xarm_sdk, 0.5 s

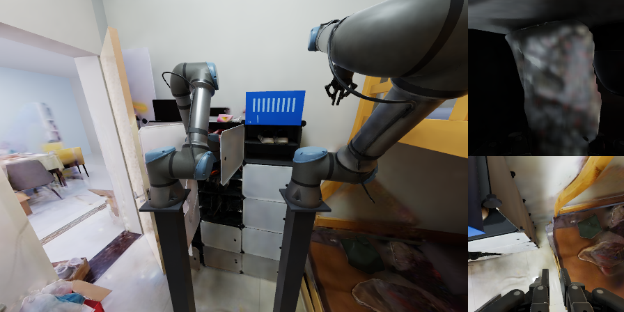R 224 -518 427, 31 -13 -94, -37 -93 0, 16. L 584 -27 101, 79 -61 3, 61 79 0, 49. Camera -562 6 387, 95 0 -30, 0 -100 0
right.set_servo_cartesian([223.9, -517.7, 427.2, 180.0, -19.8, -22.0])
right.set_gripper_position(156)
left.set_servo_cartesian([584.1, -26.9, 101.1, 2.4, 88.1, -35.2])
left.set_gripper_position(472)

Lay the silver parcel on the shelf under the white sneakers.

right.set_servo_cartesian([223.9, -517.7, 427.2, 179.9, -19.8, -22.1])
right.set_gripper_position(154)
left.set_servo_cartesian([553.4, -11.3, 102.8, 1.7, 88.1, -35.3])
left.set_gripper_position(102)
